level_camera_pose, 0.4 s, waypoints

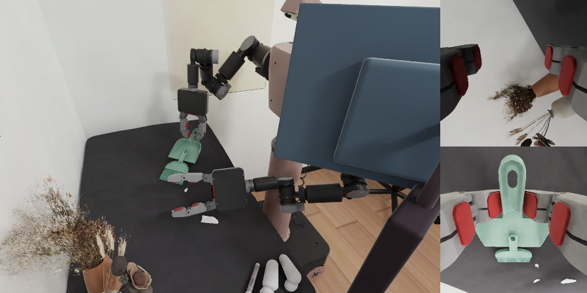R -138 713 1103, -5 99 -10, 93 1 -37, 23. L -170 661 654, -99 6 -12, 12 82 -56, 106. Camera 784, 0 56 83, 100 0 0
R465678526495599490593501463023 L458665414401506488512582444106

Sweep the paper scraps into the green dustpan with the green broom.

R465677526495599489593501464023 L458665416401506489510586451106
